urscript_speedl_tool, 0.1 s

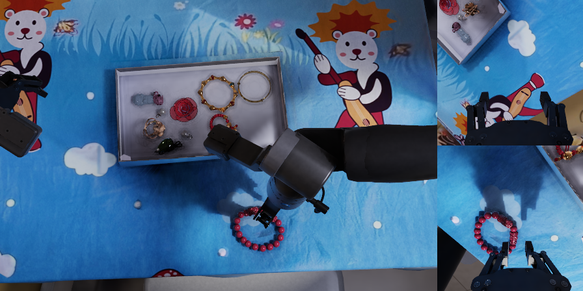R 87 860 150, -3 100 -2, 58 3 82, 25. L -294 746 275, 27 96 8, -60 23 -77, 72. Camera 906, 0 96 29, 100 0 0

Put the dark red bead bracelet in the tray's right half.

speedl(in_tool([-0.012, -0.014, 0.013, -0.14, -0.03, -0.13]), a=5) # right
rq_move(164) # right
speedl(in_tool([0.000, 0.000, 0.000, 0.00, 0.00, 0.00]), a=5) # left
rq_move(1) # left
